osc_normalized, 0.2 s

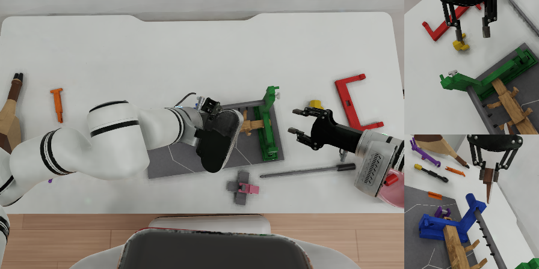R 321 -204 178, 46 75 -48, 82 -16 55, 39. L 322 -18 215, 30 -39 -87, -82 36 -44, 18. Camera 145 3 861, 22 1 -98, -2 -100 -2

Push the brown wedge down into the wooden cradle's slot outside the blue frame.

[0.000, 0.000, 0.000, 0.000, 0.000, 0.000, -0.36, -0.030, 0.003, -0.034, 0.133, -0.043, -0.187, 1.00]
